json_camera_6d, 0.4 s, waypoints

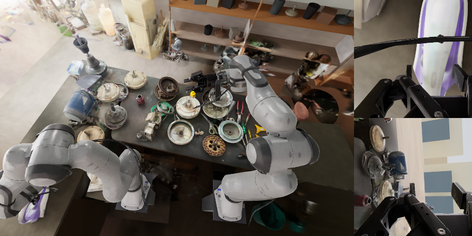R 52 -186 922, -98 16 13, -20 -58 -79, 56. L -854 486 945, -29 72 63, 96 18 23, 60. Camera 1180, 2 -50 -87
{"right": {"position": [0.052, -0.186, 0.922], "rotation": [0.052, 0.798, -0.600, -0.196, -0.581, -0.790], "gripper": 0.056}, "left": {"position": [-0.854, 0.486, 0.945], "rotation": [-0.052, -0.668, 0.743, 0.955, 0.184, 0.232], "gripper": 0.060}}

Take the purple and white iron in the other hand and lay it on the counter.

{"right": {"position": [0.052, -0.186, 0.922], "rotation": [0.053, 0.798, -0.600, -0.197, -0.581, -0.790], "gripper": 0.055}, "left": {"position": [-0.841, 0.453, 0.912], "rotation": [-0.053, -0.667, 0.743, 0.955, 0.184, 0.234], "gripper": 0.060}}
